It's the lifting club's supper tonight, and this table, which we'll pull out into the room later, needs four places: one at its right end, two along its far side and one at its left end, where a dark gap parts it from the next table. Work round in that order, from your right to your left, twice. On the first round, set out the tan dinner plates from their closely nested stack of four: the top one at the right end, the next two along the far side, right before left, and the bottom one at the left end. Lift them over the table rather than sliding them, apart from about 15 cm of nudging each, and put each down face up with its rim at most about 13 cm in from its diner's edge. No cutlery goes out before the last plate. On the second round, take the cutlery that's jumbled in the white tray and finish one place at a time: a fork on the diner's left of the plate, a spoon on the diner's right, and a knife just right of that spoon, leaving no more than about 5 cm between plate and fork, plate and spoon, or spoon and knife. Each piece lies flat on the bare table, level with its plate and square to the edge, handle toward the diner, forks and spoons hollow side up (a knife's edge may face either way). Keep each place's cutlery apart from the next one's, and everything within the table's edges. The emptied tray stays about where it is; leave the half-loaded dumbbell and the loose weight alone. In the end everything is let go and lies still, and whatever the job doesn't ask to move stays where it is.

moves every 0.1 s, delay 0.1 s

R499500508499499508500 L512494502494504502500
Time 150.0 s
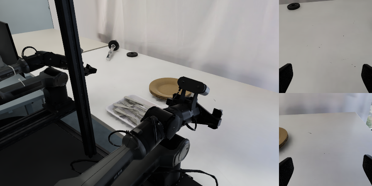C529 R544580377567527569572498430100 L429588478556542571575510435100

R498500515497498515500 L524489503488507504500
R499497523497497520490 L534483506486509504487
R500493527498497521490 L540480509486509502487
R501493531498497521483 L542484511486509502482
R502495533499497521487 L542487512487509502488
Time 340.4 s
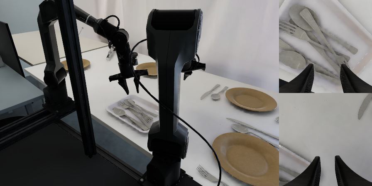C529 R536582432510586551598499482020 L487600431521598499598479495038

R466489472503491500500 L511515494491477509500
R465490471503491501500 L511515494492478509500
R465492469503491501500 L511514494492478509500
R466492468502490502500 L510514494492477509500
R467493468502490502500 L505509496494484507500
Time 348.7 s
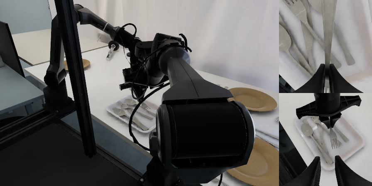C529 R499572394484575564597500524020 L494607427508599491592496538005

L513499537509514497500
L514502541510516498500
L513505541510516499500
L513506540510516499500
L513506540511516499500
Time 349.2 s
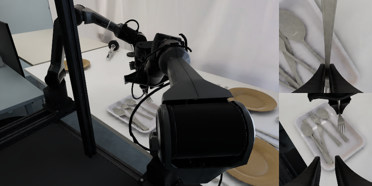C529 R499572394484575564597500524020 L500605442513599501597487521006

L513505540511516499500
L515504541511516499500
L516504541511516499500
L516504540511516500500
L516504540511516500500
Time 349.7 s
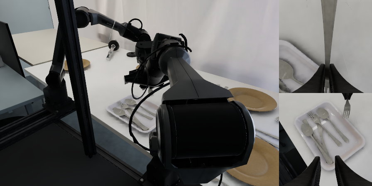C529 R499572394484575564597500524020 L505604459516598512599484500006

L517504540511516500500
L518503540511516499500
L520503540511516499500
L520503540511516499500
L520503540511516499500
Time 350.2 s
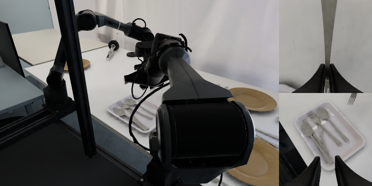C529 R499572394484575564597500524020 L512604475520595522596485478006

L520503540512516500500
L521503540512516500500
L522503540512516500500
L522504540512516500500
L521505540512516500500
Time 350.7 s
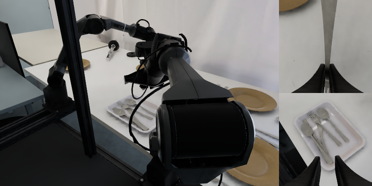C529 R499572394484575564597500524020 L519603492526592531590489457006

L521506540513515500500
L522507540513515500500
L522509537512515500500
L521511535512514500500
L518517529509511500500
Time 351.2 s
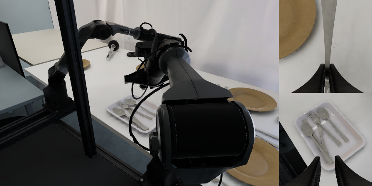C529 R499572394484575564597500524020 L526605508532586539580497440006

L517521523507509500500
L518525520504506500500
L519525518503504499500
L514519513502503499500
L512518510
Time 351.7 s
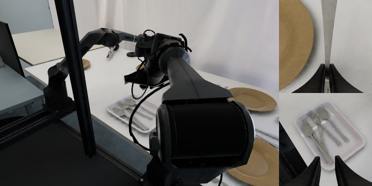C529 R499572394484575564597500524020 L532613517535584542575502434006

L512519509
L511522509
L507523506
L504523504
L503522503
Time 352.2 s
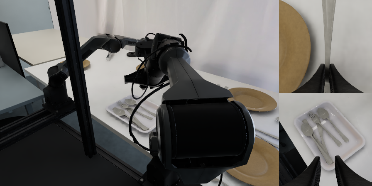C529 R499572394484575564597500524020 L537616522538582544574502433006

L503522503
L503522503
L503522502
L502523502498501502500
L501521500498501502500
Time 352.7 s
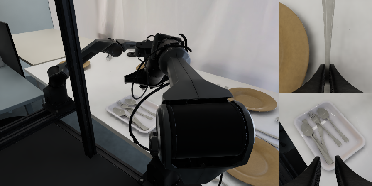C529 R499572394484575564597500524020 L539618524538582544574502433006

L499519499498500502500
L499518498498500502515
L498517498498500502515
L499515498498501502509
L500510498
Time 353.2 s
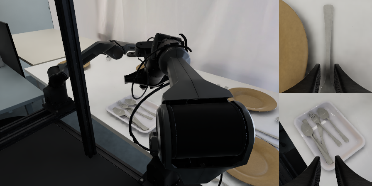C529 R499572394484575564597500524020 L538622524536583543574503433019

L501506498
L500503499
L501501500
hold
hold
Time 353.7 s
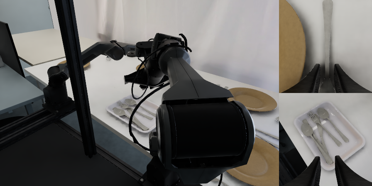C529 R499572394484575564597500524020 L538624523536583542574502432020

hold
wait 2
L500485498500501500500
L499470495500502500500
L496468482498508502500
L495468470498514503500
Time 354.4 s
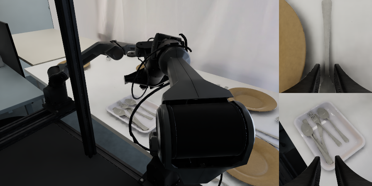C529 R499572394484575564597500524020 L538621522536584541572503431020

L492475462498518504500
L492484457498520504500
L491489455498520503500
L490490455498520502500
L489489455499519501506
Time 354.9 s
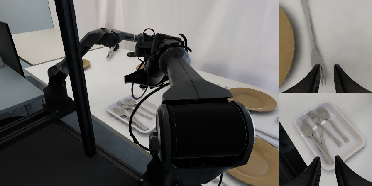C529 R499572394484575564597500524020 L533613509538588528554503416020

L488489456499519501506
L486490458499518500505
L484491458499517500500
L483492458499517500500
L483493458500517500500
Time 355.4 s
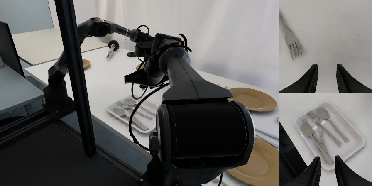C529 R499572394484575564597500524020 L526611493541590515531502405027

L482493459500517500500
L481494459500516500500
L481494459500516499506
L480495459500516499506
L479495460500516499505
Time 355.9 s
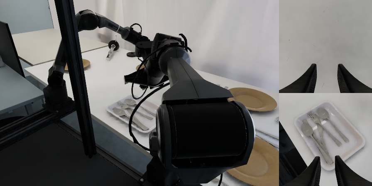C529 R499572394484575564597500524020 L517609477542591504509501400031

L479495460500516499500
L478496460499515499500
L477496461499515499500
L477497461500515499500
L476497461500515498500
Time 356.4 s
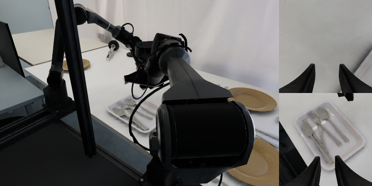C529 R499572394484575564597500524020 L508608462542591494487499401034

L476498461500515498500
L475499462499515498500
L475499463499515498500
L474499463500515498500
L473499463500515498500
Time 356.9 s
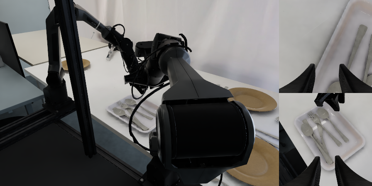C529 R499572394484575564597500524020 L498607448541590484467499406034

L473499463499515498500
L472500464499515498500
L471501464499515499500
L480500475500510499500
L481500478499509499500
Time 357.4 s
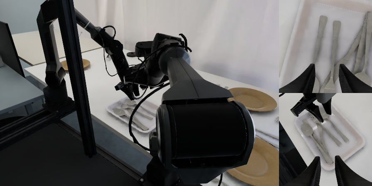C529 R499572394484575564597500524020 L488607434538589475448498415034

L482500479499509498500
L481501479499510499500
L486501484500507499500
L487501487500505499500
L487501488499505499500
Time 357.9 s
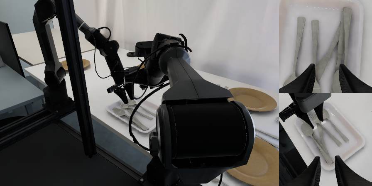C529 R499572394484575564597500524020 L483607427537588470438499421034

L487501488499505500500
L489500489499504500500
L489500489500504500500
L489501490500504500500
L489501490500504500500
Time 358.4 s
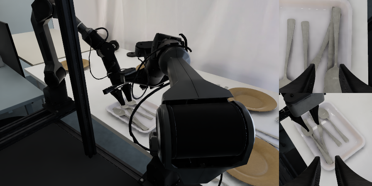C529 R499572394484575564597500524020 L480607423536588467434499425034

L490501492499504500500
L492501494
L494501495
L494501496
L494500497
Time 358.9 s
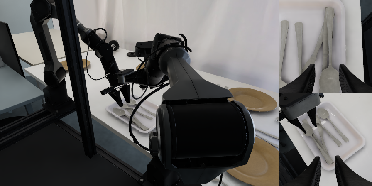C529 R499572394484575564597500524020 L478607421535587466432499427034

L494501497
L495501497
L496501498
L498500499
hold
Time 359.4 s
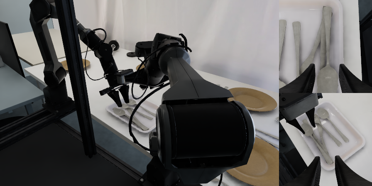C529 R499572394484575564597500524020 L477608421535587465431498427034

hold
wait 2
L504510495500500500495
L508519491500499500495
L509521492501499500495
L508522494501499501493
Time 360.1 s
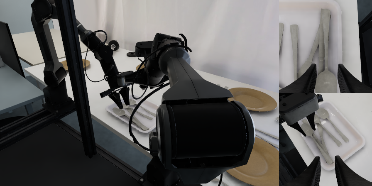C529 R499572394484575564597500524020 L478610419535587465431499428030

L507520495501499501493
L507518495
L507515496
L505511498
L506509499
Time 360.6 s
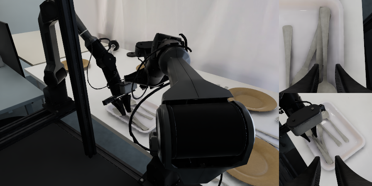C529 R499572394484575564597500524020 L480616416535587465432498427023

L506509499
L506510498
L507510498
L507509498
L507506499
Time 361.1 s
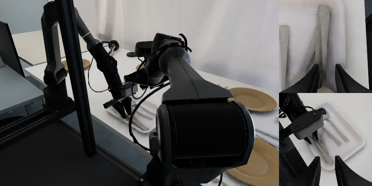C529 R499572394484575564597500524020 L481619415535587465432498427023

L506504500
L505503500
L504502500
L504502501
L504502501
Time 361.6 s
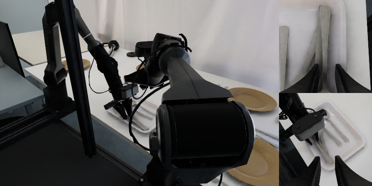C529 R499572394484575564597500524020 L482620415535587465432498427023

L503502501
L502501501
hold
hold
hold
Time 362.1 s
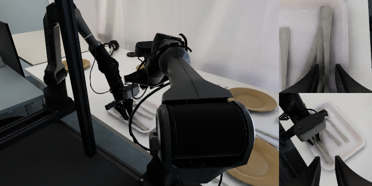C529 R499572394484575564597500524020 L483620415535587466432499427023

L500501500500500500478
L500501500500500500478
L500500500500500500493
hold
hold
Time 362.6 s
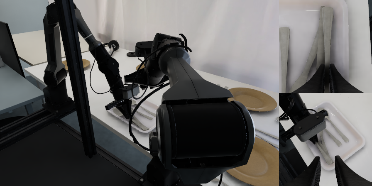C529 R499572394484575564597500524020 L483620415535587466432499427006

hold
L500494500
L500487500
L500479500
L500472500
L500463498
L499457498
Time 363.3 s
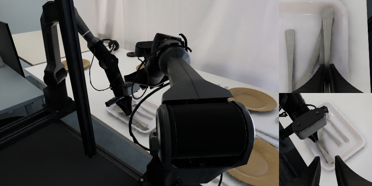C529 R499572394484575564597500524020 L483615415535588467432500427006

L498468499
L498482500
L498492500
L499494500
L500494500
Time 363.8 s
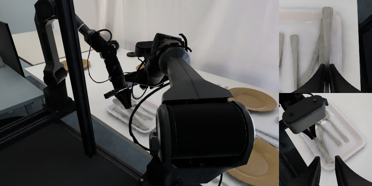C529 R499572394484575564597500524020 L483608415534588466431498427006

L500494500
L500495500
L500497500
hold
hold
